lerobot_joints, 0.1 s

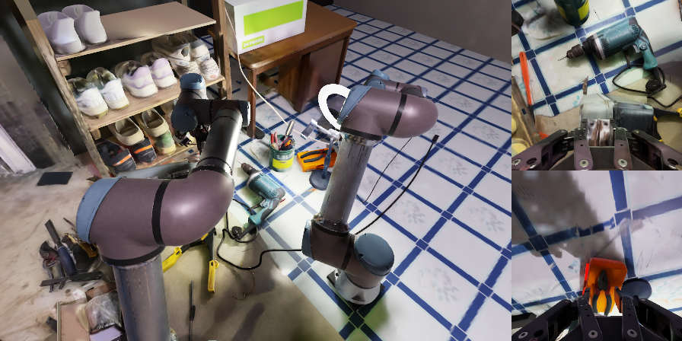R joints 34 -57 76 -88 -73 -140, 515 -646 133, 7 45 -89, -99 15 0, 42. L joints 55 -65 73 -98 -89 -108, 625 -10 237, 1 3 -100, -96 28 0, 39. Camera -133 232 961, 58 -37 -72, -54 -84 0
{"right_j1.pos": 33.8, "right_j2.pos": -57.2, "right_j3.pos": 76.0, "right_j4.pos": -88.5, "right_j5.pos": -72.5, "right_j6.pos": -140.1, "right_grip.pos": 48, "left_j1.pos": 55.0, "left_j2.pos": -64.7, "left_j3.pos": 73.2, "left_j4.pos": -97.8, "left_j5.pos": -88.7, "left_j6.pos": -108.2, "left_grip.pos": 44}

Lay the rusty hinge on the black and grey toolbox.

{"right_j1.pos": 33.8, "right_j2.pos": -57.2, "right_j3.pos": 76.0, "right_j4.pos": -88.5, "right_j5.pos": -72.5, "right_j6.pos": -140.1, "right_grip.pos": 48, "left_j1.pos": 55.6, "left_j2.pos": -64.0, "left_j3.pos": 76.3, "left_j4.pos": -101.6, "left_j5.pos": -88.7, "left_j6.pos": -106.9, "left_grip.pos": 0}
